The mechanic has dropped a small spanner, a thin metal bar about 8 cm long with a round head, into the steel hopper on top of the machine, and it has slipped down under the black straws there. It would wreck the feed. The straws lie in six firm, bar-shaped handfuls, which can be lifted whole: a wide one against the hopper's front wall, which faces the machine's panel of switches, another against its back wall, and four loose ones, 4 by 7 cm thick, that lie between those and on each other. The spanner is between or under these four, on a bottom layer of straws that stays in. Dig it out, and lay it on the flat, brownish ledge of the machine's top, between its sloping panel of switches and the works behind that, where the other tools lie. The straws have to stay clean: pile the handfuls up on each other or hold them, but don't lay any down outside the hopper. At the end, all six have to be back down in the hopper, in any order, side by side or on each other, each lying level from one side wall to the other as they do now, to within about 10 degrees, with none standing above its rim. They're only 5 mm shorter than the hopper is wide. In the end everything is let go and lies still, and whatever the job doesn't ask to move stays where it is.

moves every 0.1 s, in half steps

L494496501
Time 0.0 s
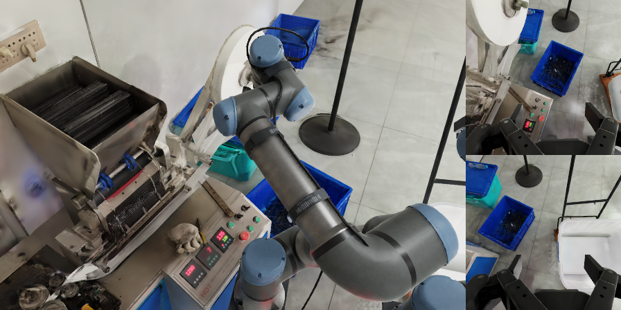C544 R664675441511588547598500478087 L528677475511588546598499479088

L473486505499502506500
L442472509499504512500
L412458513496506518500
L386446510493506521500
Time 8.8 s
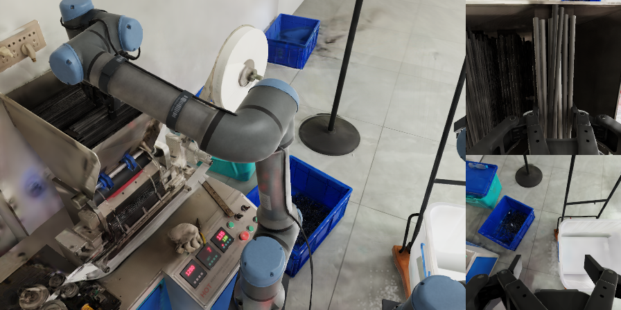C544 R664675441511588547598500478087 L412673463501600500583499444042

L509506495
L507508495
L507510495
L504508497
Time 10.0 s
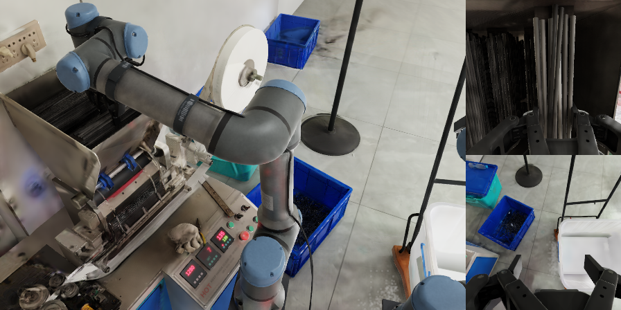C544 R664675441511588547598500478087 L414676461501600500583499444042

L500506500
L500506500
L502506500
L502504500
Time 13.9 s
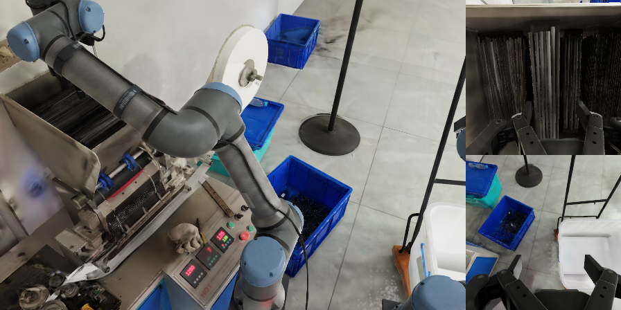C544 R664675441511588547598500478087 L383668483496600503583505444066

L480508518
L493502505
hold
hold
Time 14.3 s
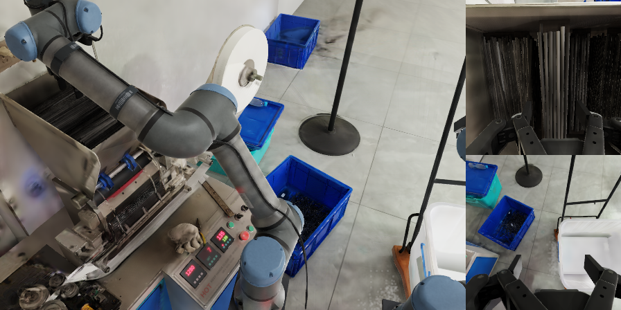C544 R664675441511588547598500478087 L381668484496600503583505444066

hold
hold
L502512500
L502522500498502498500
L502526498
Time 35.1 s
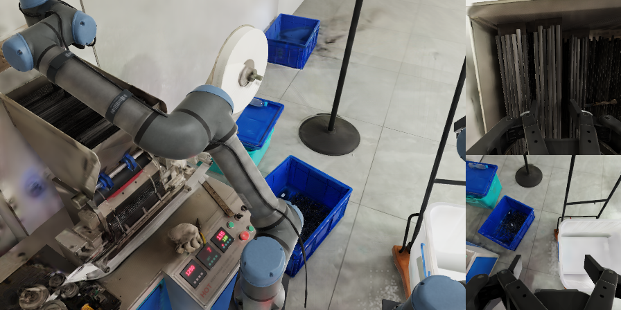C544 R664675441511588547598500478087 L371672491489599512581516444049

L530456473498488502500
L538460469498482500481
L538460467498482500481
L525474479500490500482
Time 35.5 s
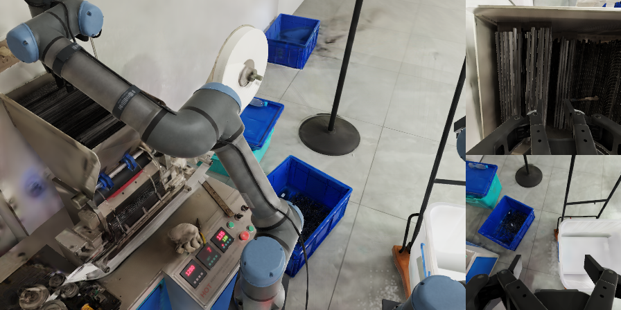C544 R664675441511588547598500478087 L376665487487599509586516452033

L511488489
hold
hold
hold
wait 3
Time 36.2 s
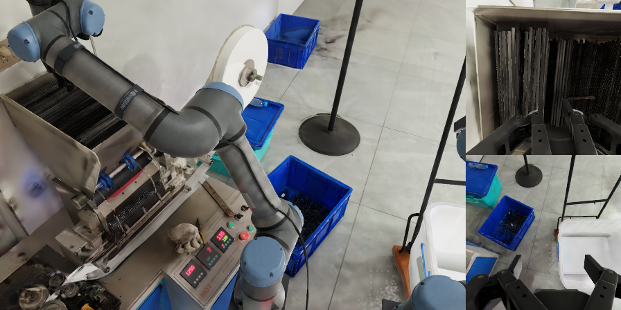C544 R664675441511588547598500478087 L378663485487599509587516453030

L500502498500498500500
L500504496500492498500
L501508494500484498500
L501514490500476496500
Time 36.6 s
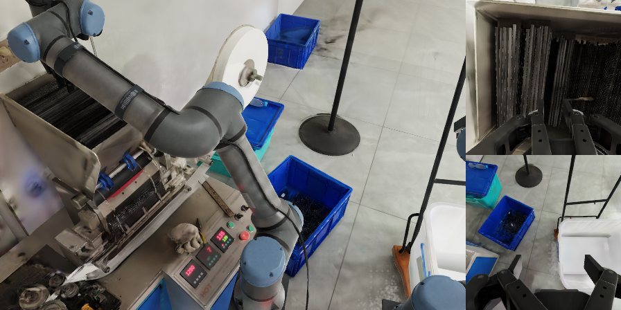C544 R664675441511588547598500478087 L378664485487599509590515459030

L501520488500468496500
L502522484501462494500
L504526482501456494500
L504530480501452494500
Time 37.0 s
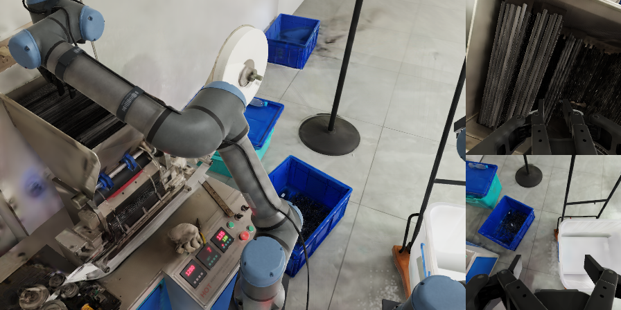C544 R664675441511588547598500478087 L379669482489599506598512482030

L507532479503446494500
L507534477503444494500
L509538475501440494500
L511540475501438494500
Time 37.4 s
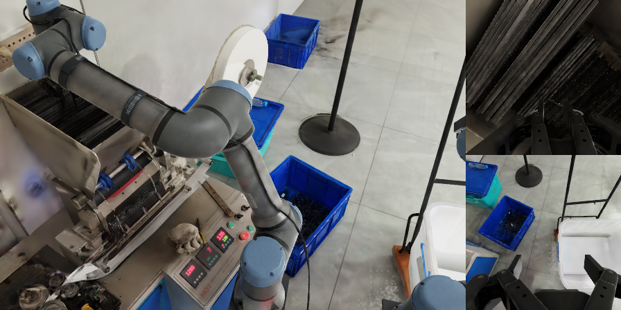C544 R664675441511588547598500478087 L380674478491599504599509513030

L511540473501436494500
L514540471500438496500
L514540471499438496500
L516542472499440496500
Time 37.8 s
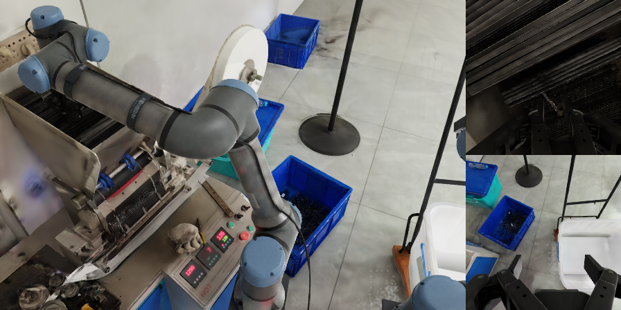C544 R664675441511588547598500478087 L382682473493600501586506551030

L515540474499440496500
L515538476498444498500
L515534478498448498500
L515534478498452498500
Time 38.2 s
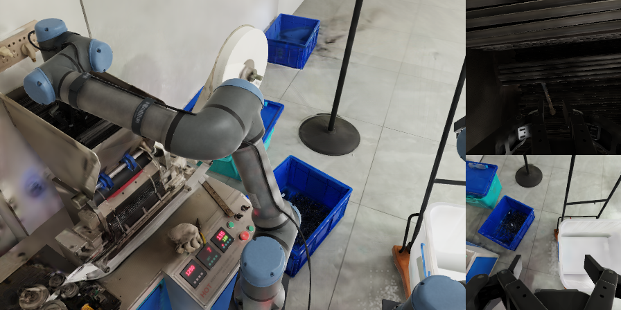C544 R664675441511588547598500478087 L385690468495600498559505581030

L515530480498456498500
L512526481498462500500
L510520485500472500500
L507516489500480500500
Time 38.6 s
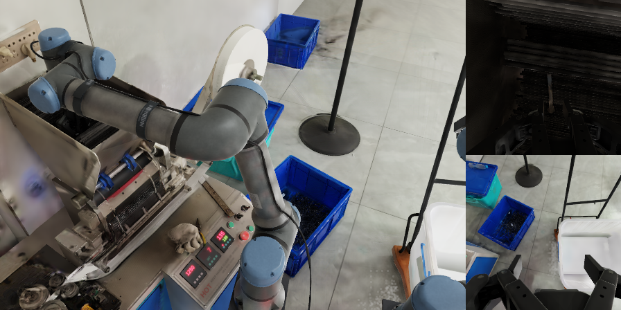C544 R664675441511588547598500478087 L388695465497600496539505592030

L503508494500488500500
L500504498500494500500
hold
hold
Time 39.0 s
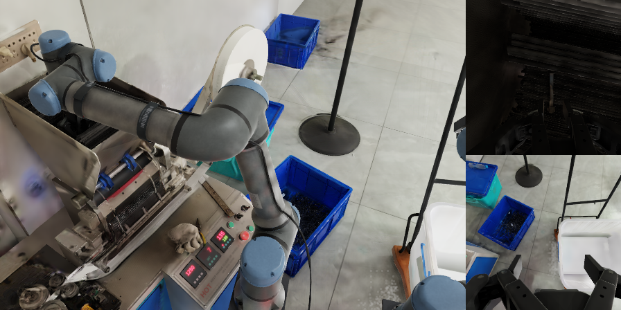C544 R664675441511588547598500478087 L388695464497600496535505593030

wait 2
L500502500
L500504500
L500506500
L500506500
L500506500
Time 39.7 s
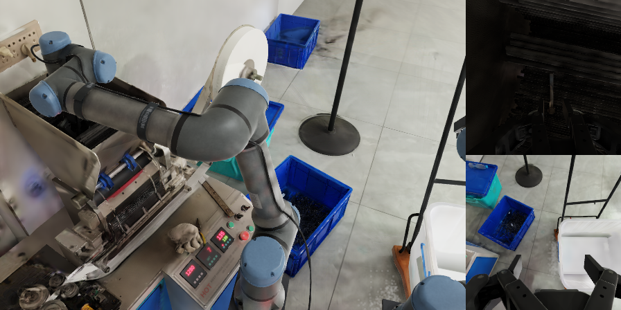C544 R664675441511588547598500478087 L388696464497600496535505593030

L500504500
L500504500
L500504500
L500506500
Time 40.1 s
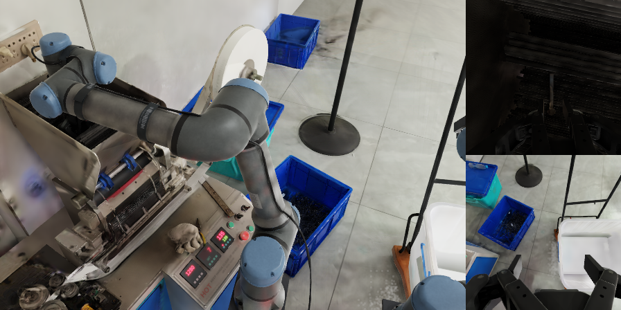C544 R664675441511588547598500478087 L388697464497600496535505593030

L500506500
L500504500
L500504500
L500504500
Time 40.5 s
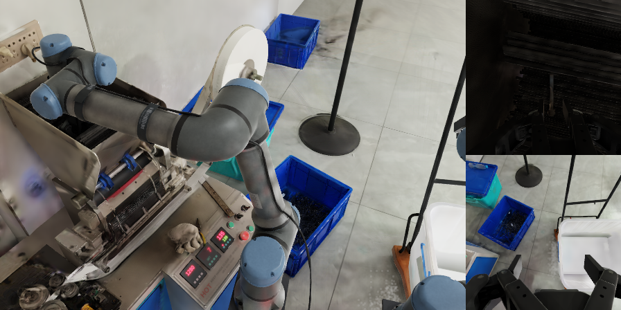C544 R664675441511588547598500478087 L388698464497600496535505593030

L500506498
L500506498
L500504500
L500504500
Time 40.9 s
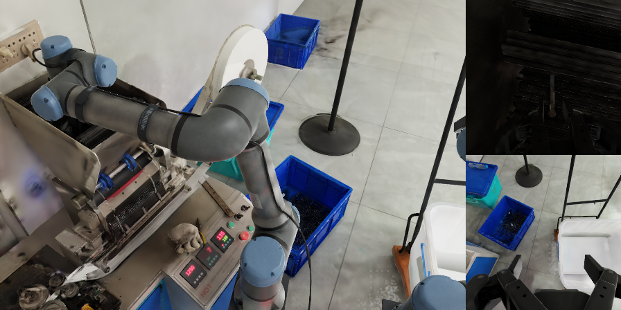C544 R664675441511588547598500478087 L388699464497600496535505593030

L500504500
L500506500
L500506500
L500506500
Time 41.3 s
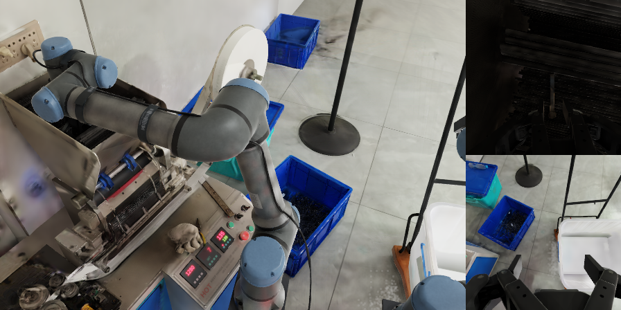C544 R664675441511588547598500478087 L388700464497600496535505593030

L500506500
L500506500
L500504500
L500504500
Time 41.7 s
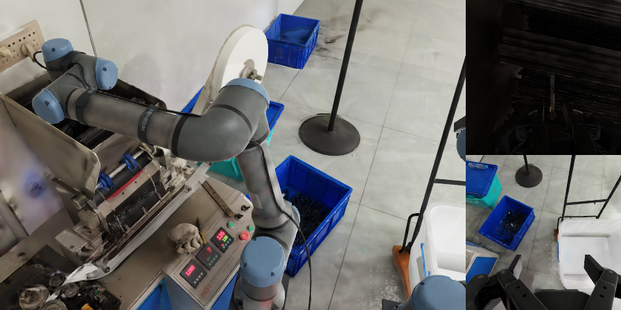C544 R664675441511588547598500478087 L388701464497600496535505593030

L500504500
L500506500
L500506500
L500506500
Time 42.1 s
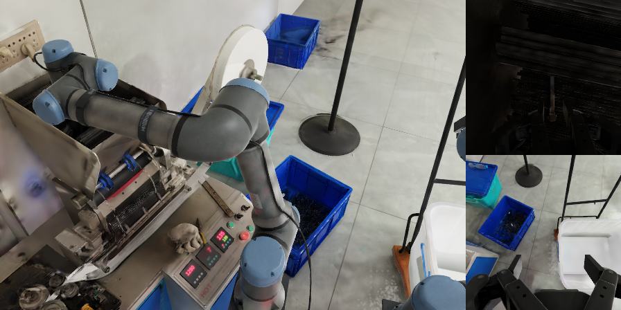C544 R664675441511588547598500478087 L388702464497600496535505593030

L500506500
L500504500
L500504500498502500500
L500504498
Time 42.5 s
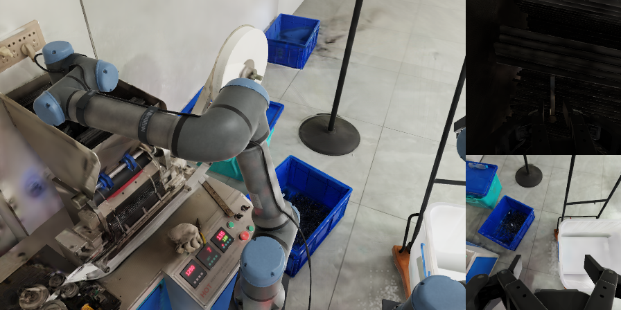C544 R664675441511588547598500478087 L388703464497600496535505593030

L500506500
L500508500
L500508500
L500508500
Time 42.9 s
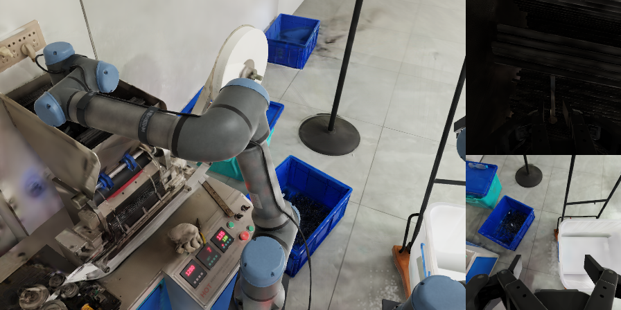C544 R664675441511588547598500478087 L388704464497600495536505593030

L500508500
L500508500
L500508500
L500506500
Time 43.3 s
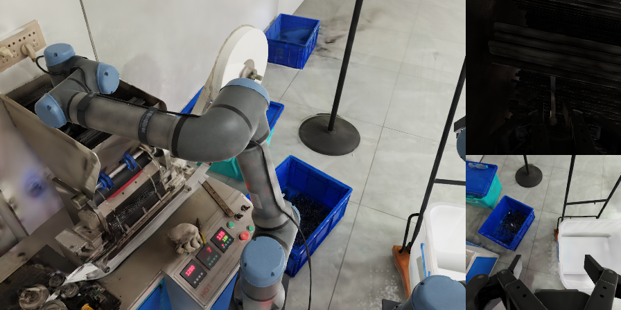C544 R664675441511588547598500478087 L388705464497600495536505593030

L500506500
L500508500
L500506500
L500506500
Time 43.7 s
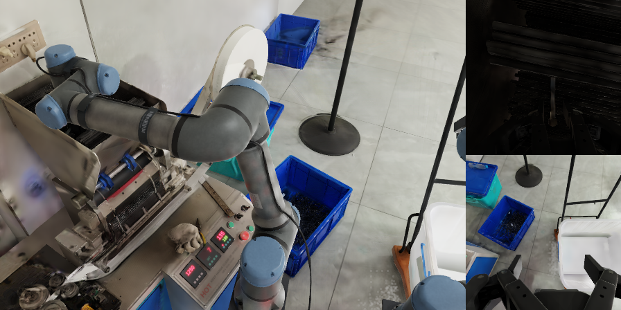C544 R664675441511588547598500478087 L388705464497600495536505593030

L500500500
hold
L500498500
hold
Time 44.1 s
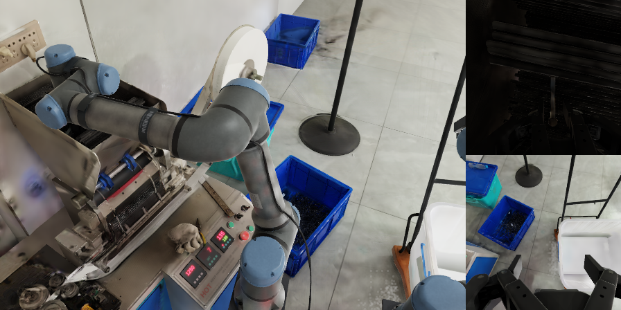C544 R664675441511588547598500478087 L388705464497600495536505593030

hold
hold
L500500500500500500470
L500498500500500500470
L500498500500500500471
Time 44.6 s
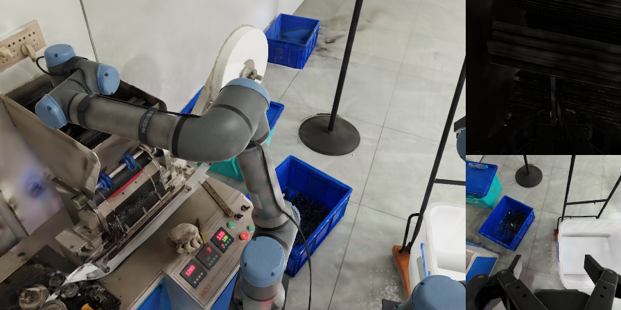C544 R664675441511588547598500478087 L388705464497600495536505593010

L500498500500500500487
L502452502500500500493
L503404504500500500493
L505370507500502500493
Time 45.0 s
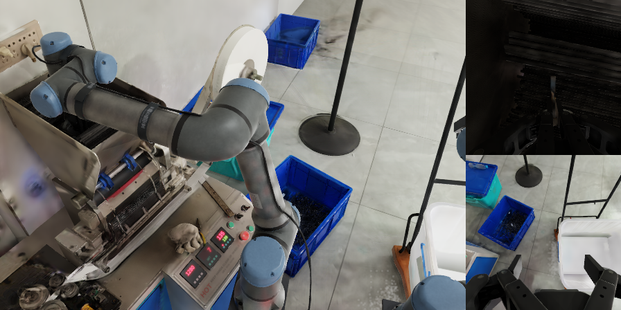C544 R664675441511588547598500478087 L388694464497600495536505593007

L507372509502504500493
L517376508502508498493
L525378507504510499493
L559398493504512499493
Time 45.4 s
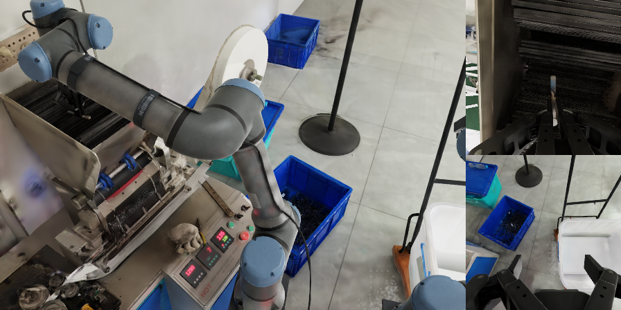C544 R664675441511588547598500478087 L391673465497600497540504592007

L583414482506512503493
L606426473505512505493
L606426473505510505493
L608430473504510502493
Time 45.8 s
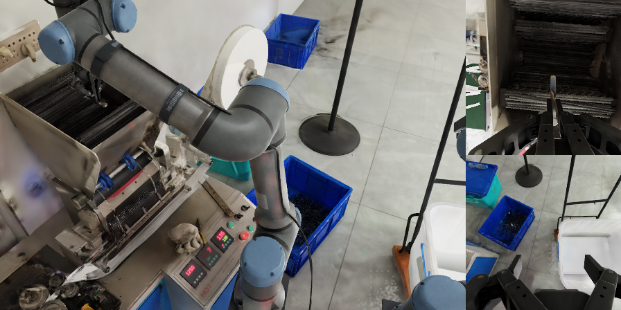C544 R664675441511588547598500478087 L407658461495600500546502589007

L608430473503510504493
L608430473505512505493
L608430471505512505493
L606430473506510503493
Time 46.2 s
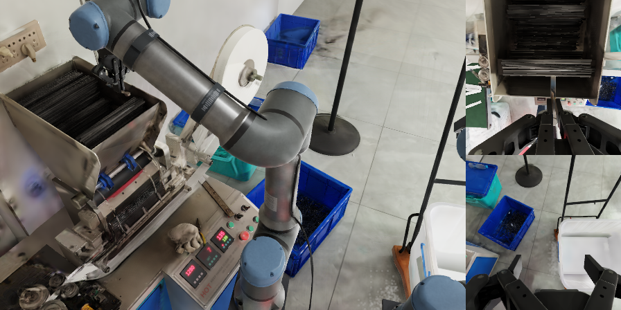C544 R664675441511588547598500478087 L429644456493600504553501585007

L608430471503510504493
L569454482504506502493
L531480494
hold
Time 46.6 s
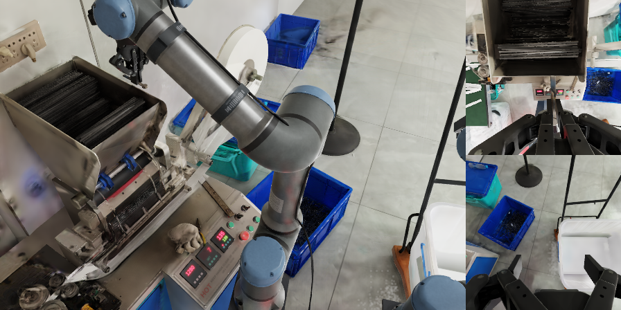C544 R664675441511588547598500478087 L440637453492599506556500583007

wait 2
L504504502
L517516512
L533536524500500502493
L554554535
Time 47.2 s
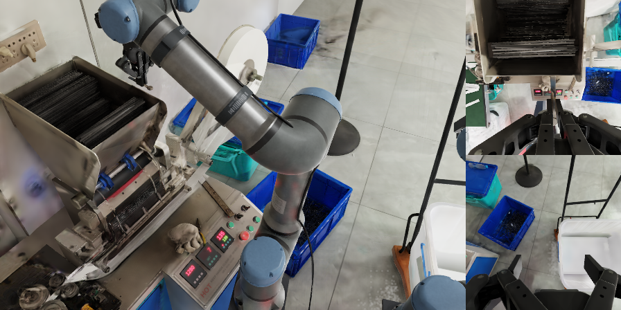C544 R664675441511588547598500478087 L443640455492599506556500583007

L574572539500500504493
L590590541
L604608539501500504493
L613620532
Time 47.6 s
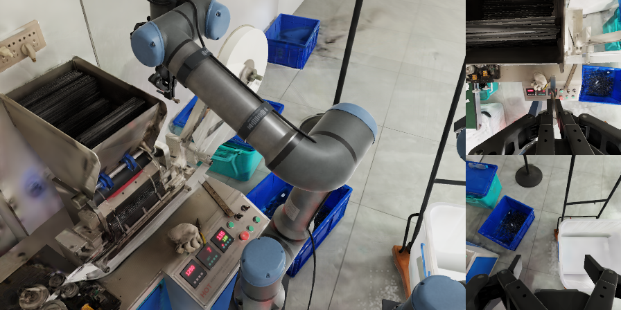C544 R664675441511588547598500478087 L461658463489599506556501583007

L620630523503500504493
L621634513
L619636503503500504493
L612630494
